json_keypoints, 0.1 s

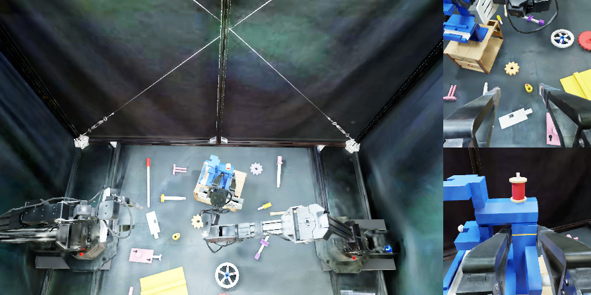R 198 -35 225, 96 -29 2, -29 -96 0, 26. L 36 248 262, 9 -83 -55, -99 -5 -9, 46. Camera -214 21 1231, 45 -3 -89, 0 -100 3
{"right": {"points": [82.9, 0.0, 222.7, 204.5, -12.6, 224.5, 191.1, -56.9, 224.6]}, "left": {"points": [24.4, 347.0, 328.9, 2.9, 246.0, 259.4, 68.6, 249.4, 265.5]}}

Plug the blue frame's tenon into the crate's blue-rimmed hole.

{"right": {"points": [82.9, 0.0, 222.7, 203.2, -16.9, 224.5, 192.4, -52.6, 224.6]}, "left": {"points": [24.4, 347.1, 328.7, 3.2, 246.0, 259.5, 68.3, 249.4, 265.5]}}
